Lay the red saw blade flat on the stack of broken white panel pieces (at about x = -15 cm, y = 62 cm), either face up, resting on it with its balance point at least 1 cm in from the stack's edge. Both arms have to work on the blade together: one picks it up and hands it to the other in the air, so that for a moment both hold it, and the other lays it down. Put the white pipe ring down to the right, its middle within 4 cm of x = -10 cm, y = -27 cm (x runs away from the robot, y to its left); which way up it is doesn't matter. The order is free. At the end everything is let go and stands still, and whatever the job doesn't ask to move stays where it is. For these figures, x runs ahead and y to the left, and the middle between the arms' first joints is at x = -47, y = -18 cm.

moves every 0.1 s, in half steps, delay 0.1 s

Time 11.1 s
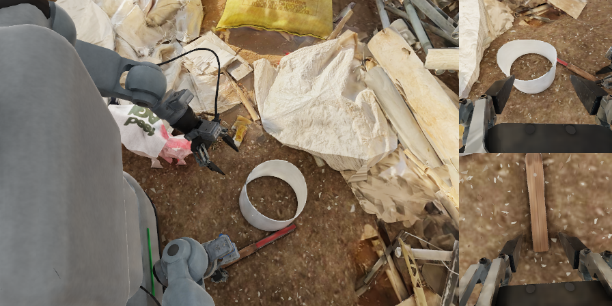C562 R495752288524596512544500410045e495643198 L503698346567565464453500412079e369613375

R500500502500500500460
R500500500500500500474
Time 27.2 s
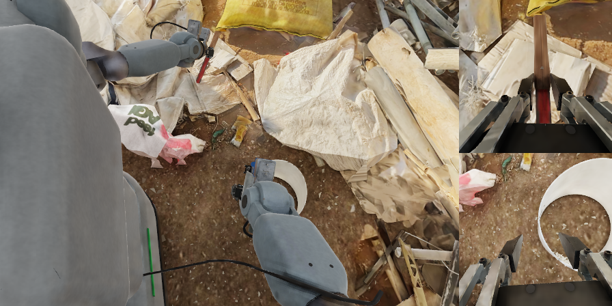C562 R513722335492590544598514489055e538601230 L480740490520572566596499472023e415645377

L500514506
L500514504
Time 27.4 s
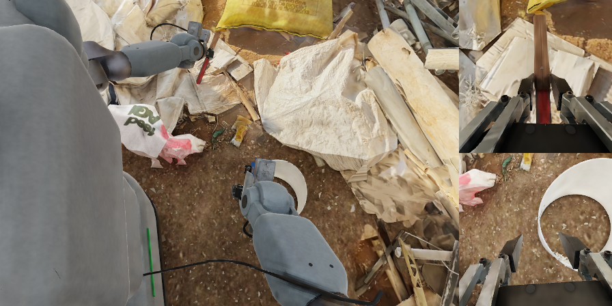C562 R513722335492590544598514489055e538601230 L480741490520572566596499472023e416645377

L498514502
L498514502
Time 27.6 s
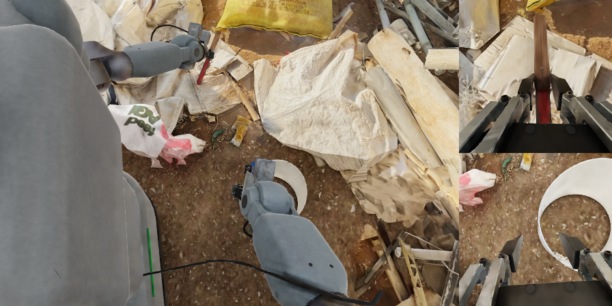C562 R513722335492590544598514489055e538601230 L481743490520572567596499472023e417645378

L498514502
L500510502
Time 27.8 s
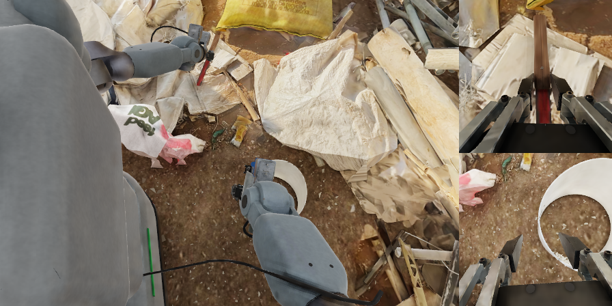C562 R513722335492590544598514489055e538601230 L480744491520572567596499472023e418645378

L498504502502500502528
L500500502502500502528
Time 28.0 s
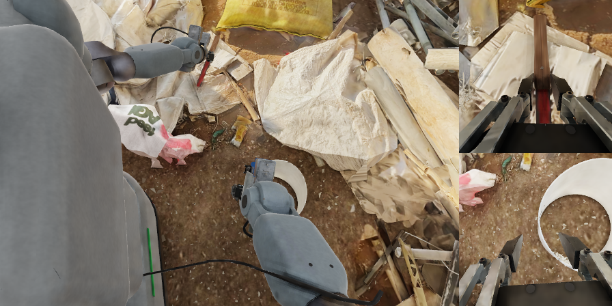C562 R513722335492590544598514489055e538601230 L480745491520572567596499472024e419645378

L500500500500502502525
L500502498500502502509
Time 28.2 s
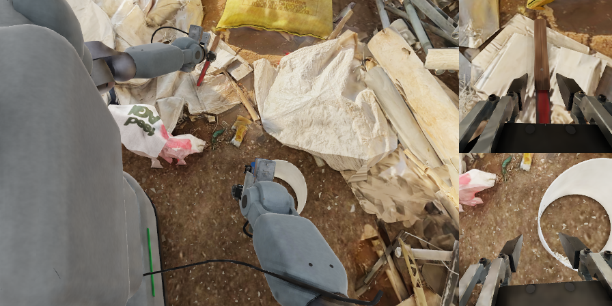C562 R513722335492590544598514489055e538601230 L481745491520571567596500472045e419645378

hold
hold
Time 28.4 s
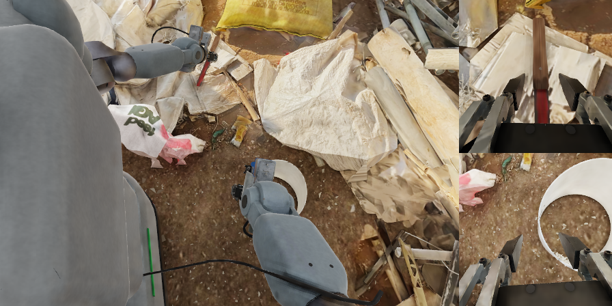C562 R513722335492590544598514489055e538601230 L481745491520572567596500471050e419645378

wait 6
R498522510 L496474490
R496544520 L492446480
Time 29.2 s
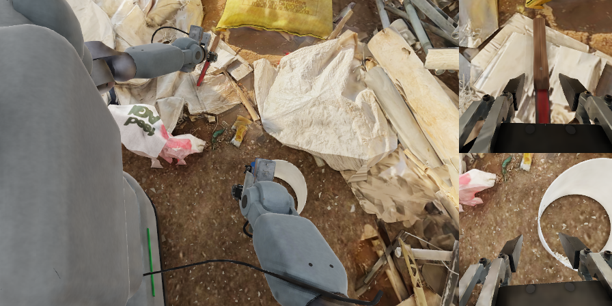C562 R513722335493590544598514489055e537601231 L480744491519572567596501471050e418645378

R492550524 L498428474
R496544518 L504430472
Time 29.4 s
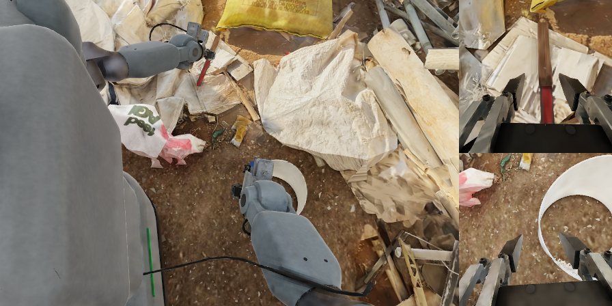C562 R512726337492589544598514489055e536604234 L478739489518572567596502472050e412644376

R500534516e482538512 L504438476
R498524510e484532502 L506456484
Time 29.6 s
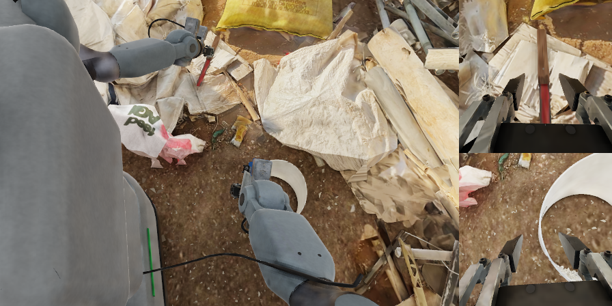C562 R512731339493590544599513489055e534608236 L478731486519572567596502471050e407644374

R496518510 L504466486
R498516510 L502470486
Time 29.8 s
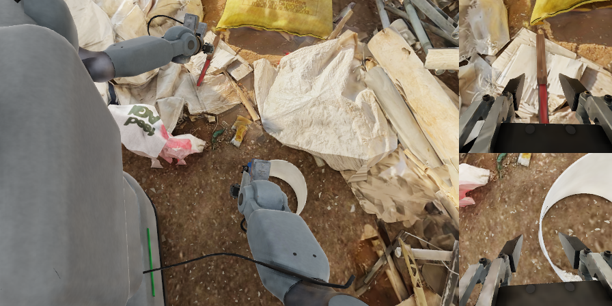C562 R512733340493590544598513489055e533610236 L478728485519571567596501471050e405644373

R498516510 L500472486
R498514508 L502476490
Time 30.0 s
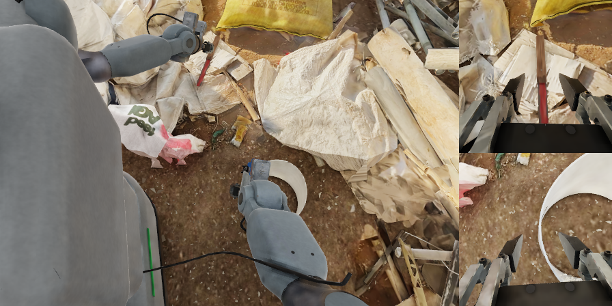C562 R511735341493590544598514489055e532612237 L478725484519571567596501471050e403643372

R498512506e490518500 L502482490
R496510506e490520498 L500486492
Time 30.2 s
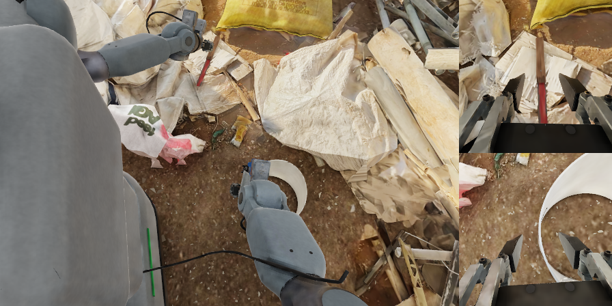C562 R512736341493590544598513489055e532613237 L478723483519571567596501471050e402643372

R496508506 L500486492e484490506
R500508504 L500486492e484488508
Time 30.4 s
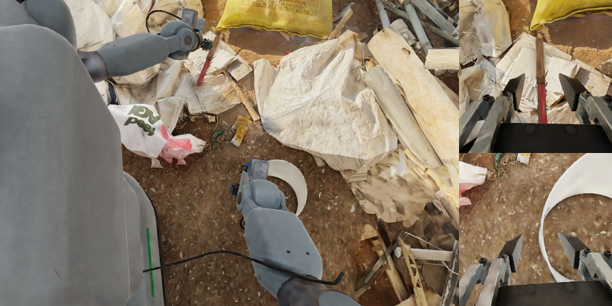C562 R511737342493590544598514489055e531614237 L477722482519572567596501472050e400642372

R498508506 L502482494
R496504506 L504490494
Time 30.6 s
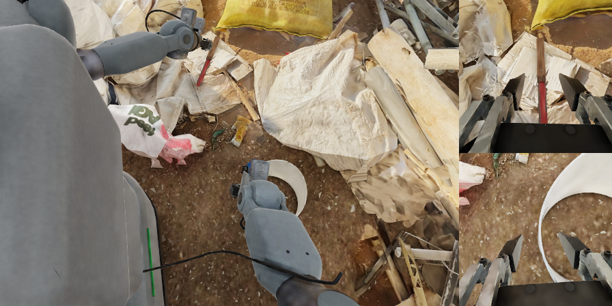C562 R511737342493590544598513489055e531615238 L477721482519572567596501472050e399642372

R498502504 L502496498
hold
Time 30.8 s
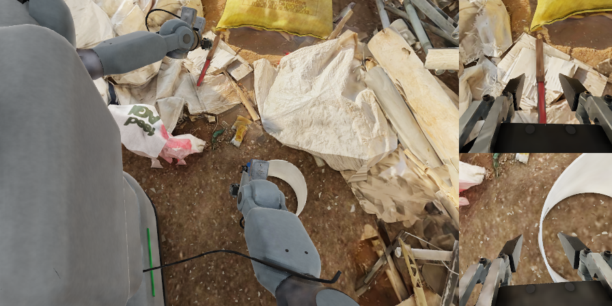C562 R511738342493590544598513489055e530615238 L477720481519571567596501471050e399641372

hold
R496500502
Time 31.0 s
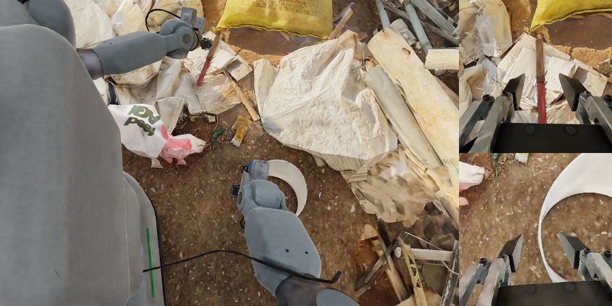C562 R511738342493590544598514489055e530615238 L477720481520571567596501471050e399641372

R496498502
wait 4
R500500500498500500460
R500500500498500500460
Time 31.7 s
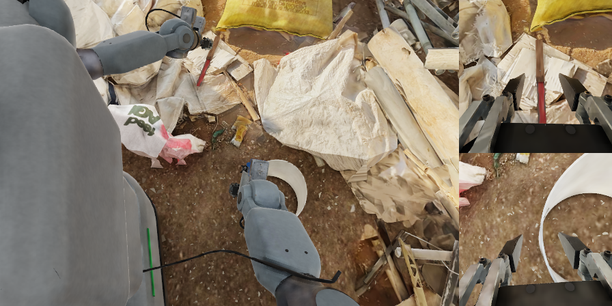C562 R511738342492590544598514489051e530615238 L477720482520571567596501471050e399641372

R502500500500500498460
R506502498500502498474
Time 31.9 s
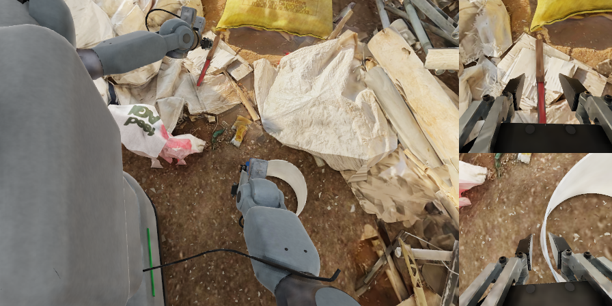C562 R511738343492590544598514489020e530615238 L477720481520571567596501471050e399641372

R500500500500500500487
R500500500500500500493
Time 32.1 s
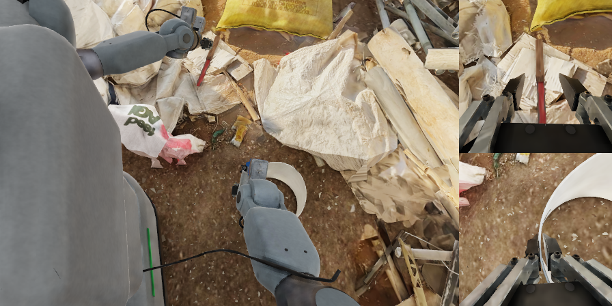C562 R511738342493590544598513489008e530615238 L477720481520571567596501471050e399642372

R500500500500500500493
R500500500500500500493
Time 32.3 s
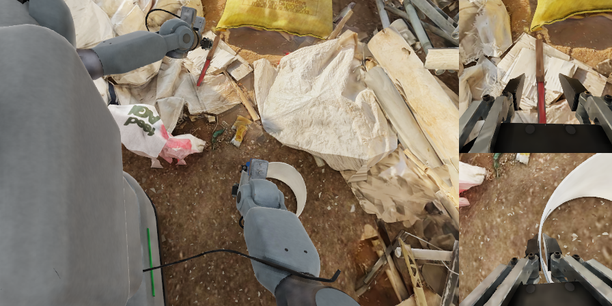C562 R511738342493590544598513489008e530615238 L477720481520571567596501471050e399642372

R502472486500502500493
R502442474500504500493
R507442458500508500493
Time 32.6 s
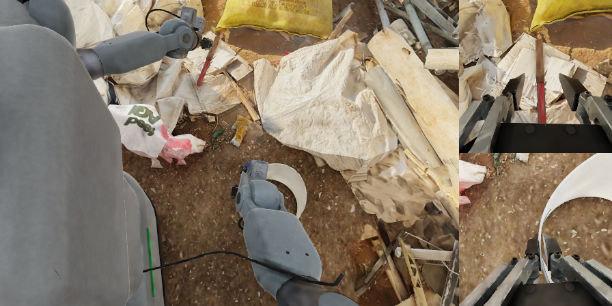C562 R512734338494590543598513487008e532613234 L477720481520571567596501471050e399642372

R503460448502508500493
R501476434502508500493
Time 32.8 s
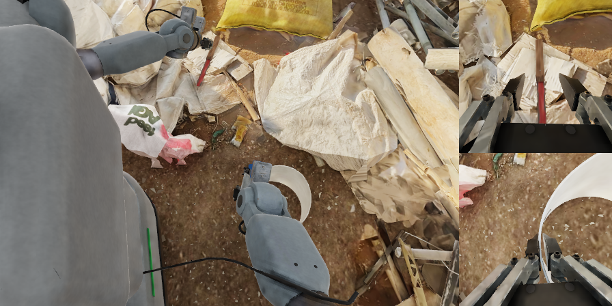C562 R512730333495590543598513484008e533610228 L477720481520571567596501471050e399642372

R505484432502510500493
R503490432502510500493
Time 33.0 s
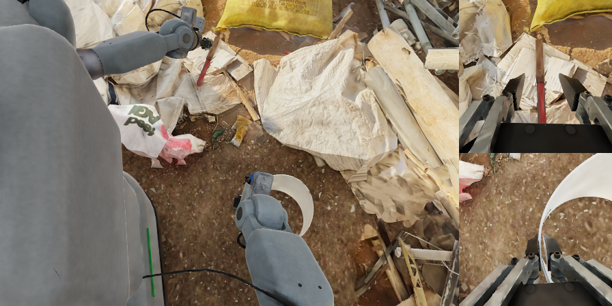C562 R513729328497590543597513481008e534609222 L477720481520571567596501471050e399642372

R503496430500510500493
R501496458
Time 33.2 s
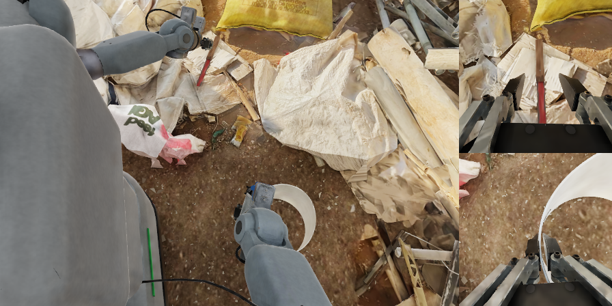C562 R514728320498590543597513477008e533608216 L477720481520571567596501471050e399642372

R502494462502506500493
R507492448504508500493
